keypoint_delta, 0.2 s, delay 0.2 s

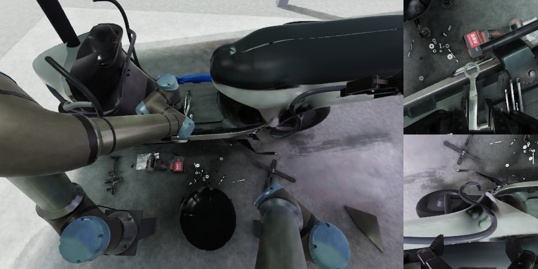R 423 338 293, 1 88 47, -100 -1 3, 88. L -127 751 443, 3 100 -1, -93 3 36, 28. Camera 1131, -1 89 45, 100 1 0

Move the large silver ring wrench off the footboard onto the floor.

L500507499505499498496500502
